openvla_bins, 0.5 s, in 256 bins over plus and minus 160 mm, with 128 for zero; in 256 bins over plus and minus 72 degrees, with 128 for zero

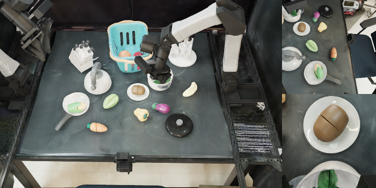R 91 -61 1324, -22 75 63, -50 -64 59, 36. L -338 -139 1030, 64 64 42, -9 60 -79, 52. Camera 1036, 0 -62 -79

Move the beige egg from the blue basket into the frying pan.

124 85 75 128 143 150 137 128 128 128 128 128 128 180
